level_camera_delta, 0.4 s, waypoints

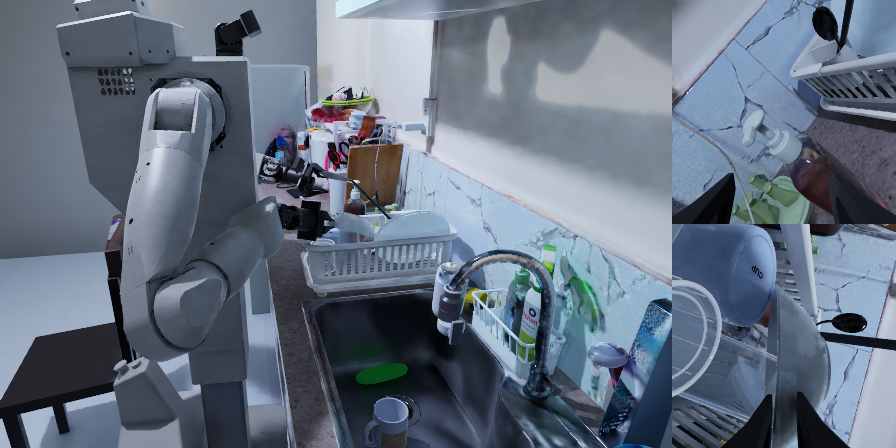R -16 424 1167, 63 35 69, 13 -93 35, 15. L -28 398 1497, 92 11 -37, -34 70 -63, 58. Camera 826, 0 34 94, 100 0 0

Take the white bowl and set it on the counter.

R514464506510500472485 L499452495524503488495
